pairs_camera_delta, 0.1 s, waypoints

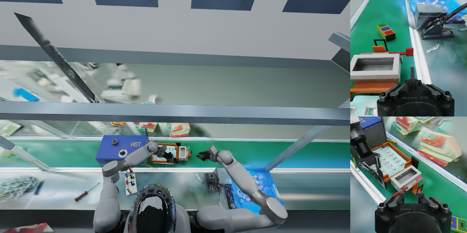R 189 320 1220, -47 15 87, 71 -52 48, 27. L 22 411 1330, 72 52 46, -6 70 -71, 8. Camera 1348, 3 -66 -75

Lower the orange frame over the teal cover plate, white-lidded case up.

R: position x=+0 y=+0 z=-1 rotation rx=+0.2 ry=-0.1 rz=-0.1 grip=+1 | L: position x=-1 y=+13 z=+7 rotation rx=+1.5 ry=-0.7 rz=+1.1 grip=-8
